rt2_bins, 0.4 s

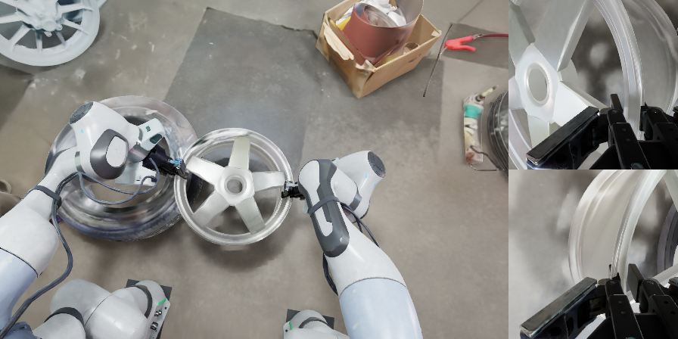R 421 -140 224, -11 52 -85, -5 85 53, 16. L 413 195 287, -9 -48 -87, -1 87 -48, 18. Camera 188 -71 1161, 31 5 -95, 17 -99 0

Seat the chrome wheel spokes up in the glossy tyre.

0 128 127 129 128 128 128 255 128 127 129 127 128 128 255
